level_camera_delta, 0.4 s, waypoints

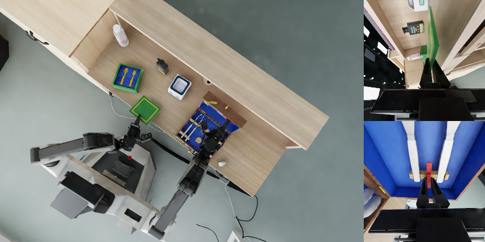R 230 1316 151, 62 13 77, 8 -99 11, 9. L -223 1435 193, 32 26 91, -19 96 -21, 5. Camera 1499, 0 99 12, 100 0 0

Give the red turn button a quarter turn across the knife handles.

R502502499513503516491 L500500499500499500495
